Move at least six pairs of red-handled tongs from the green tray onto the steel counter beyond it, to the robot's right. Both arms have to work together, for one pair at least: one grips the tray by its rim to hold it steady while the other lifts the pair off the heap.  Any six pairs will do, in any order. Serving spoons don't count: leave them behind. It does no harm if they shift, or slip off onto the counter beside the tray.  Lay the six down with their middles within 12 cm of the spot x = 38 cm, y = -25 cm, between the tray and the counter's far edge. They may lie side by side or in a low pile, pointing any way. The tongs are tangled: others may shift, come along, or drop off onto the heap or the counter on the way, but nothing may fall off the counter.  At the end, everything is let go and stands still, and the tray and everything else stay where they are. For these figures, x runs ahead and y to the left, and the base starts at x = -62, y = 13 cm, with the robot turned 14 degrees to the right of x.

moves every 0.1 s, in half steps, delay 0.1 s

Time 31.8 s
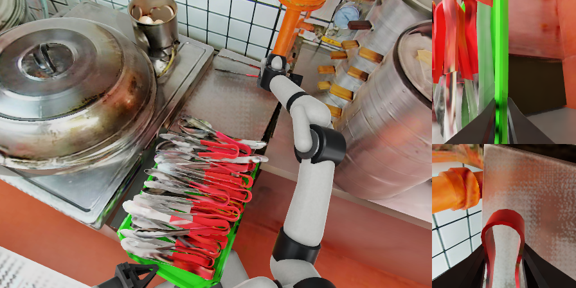C560 R561682431515571568482570431035e564618320 L476693267576544547478587455010e464682170

R487504509504496502520
R487502503501496503520
R488500501501498503518
R488498501
R488496501
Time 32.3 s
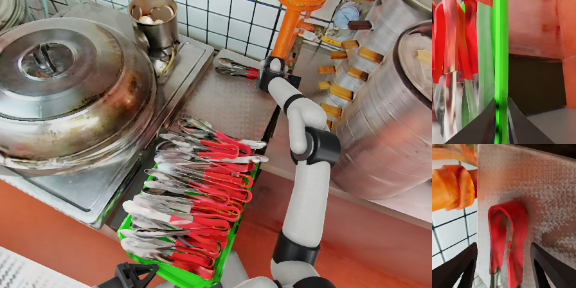C560 R560682432514571569483571431053e563619320 L476693267576544547478587455010e464682170

R487496503
R490498502
R487472482
R483446463
R485406468
R488380483508498502500
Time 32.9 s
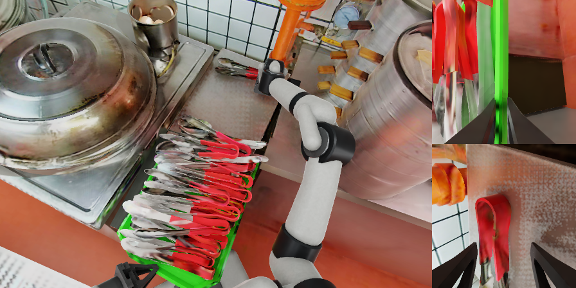C560 R558677425513572568482569430053e567612318 L476693267576544547478587455010e464682170

R492422494
R496476496
R504512493
R503514495
R502506496
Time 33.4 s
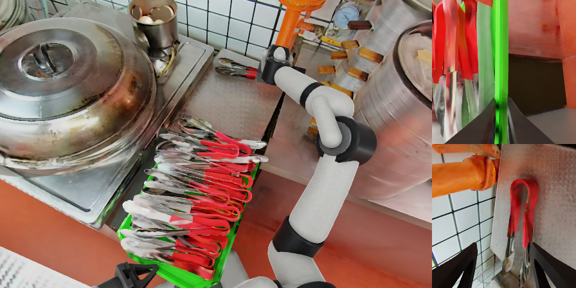C560 R557666425512570570483571432053e569603315 L476693267576544547478587455010e464682170

hold
hold
hold
hold
hold
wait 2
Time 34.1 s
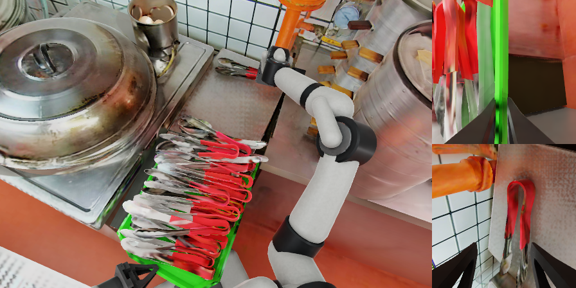C560 R557666424512570570483571432053e570602314 L476693267576544547478587455010e464682170

hold
R481488480498500504500
R462478459498500508500
R449464455500498513500
R445454457504498515500
R446456456503500513500
R448464452501498512500
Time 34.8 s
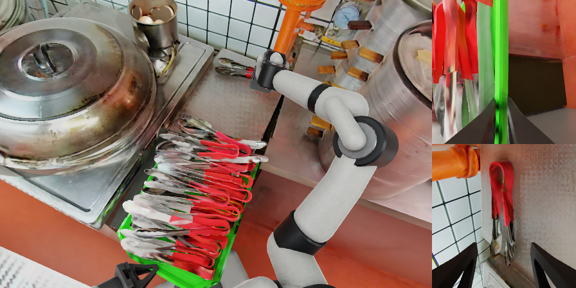C560 R546662410506573568477567430053e575594309 L476693267576544547478587455010e464682170

R447464454501498512500
R448462452502500514500e511466474
R447462454503498513500e508466475
R447460454501498512500
R454464453501500512500
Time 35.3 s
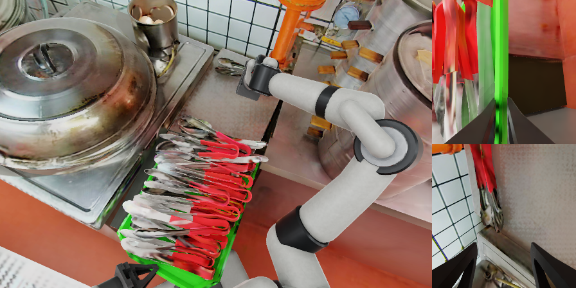C560 R534656397499574567470564429053e579588303 L476693267576544547478587455010e464682170

R449466450501498512500
R449464450501498512500
R451464451501498512500
R451466449500498513500
R452468447502498514500
